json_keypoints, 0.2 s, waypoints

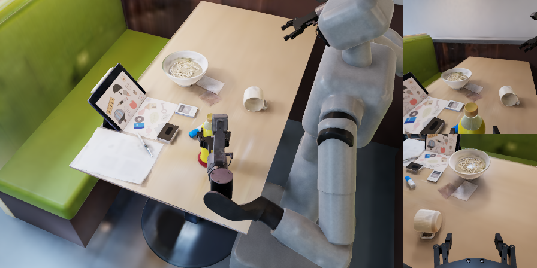R 250 -435 258, 76 31 -57, 36 -93 -2, 71. L 339 176 238, 40 -89 -23, -91 -41 0, 64. Camera 90 895 1090, 25 -61 -75, -93 -37 0
{"right": {"points": [159.3, -472.1, 327.5, 233.9, -393.1, 259.4, 266.7, -477.5, 257.6]}, "left": {"points": [290.4, 281.9, 265.5, 300.7, 158.3, 237.8, 376.9, 192.9, 238.1]}}

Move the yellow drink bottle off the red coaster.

{"left": {"points": [296.7, 269.7, 262.3, 307.0, 146.3, 234.6, 382.4, 180.2, 235.1]}}
